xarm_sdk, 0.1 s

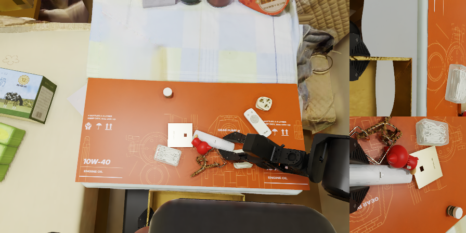R 245 -120 21, 20 53 -82, 94 -33 1, 36. L 13 129 -63, 71 -2 -70, -2 -100 1, 4. Camera 155 46 776, 24 1 -97, 3 -100 0
right.set_servo_cartesian([245.3, -119.9, 21.1, 179.0, -34.8, 71.0])
right.set_gripper_position(288)
left.set_servo_cartesian([13.4, 129.4, -63.0, 178.9, -45.6, -0.3])
left.set_gripper_position(30)

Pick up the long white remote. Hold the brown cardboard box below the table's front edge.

right.set_servo_cartesian([206.0, -106.8, 21.0, 179.8, -34.9, 71.2])
right.set_gripper_position(0)
left.set_servo_cartesian([13.3, 129.2, -62.9, 178.8, -45.6, -0.3])
left.set_gripper_position(0)
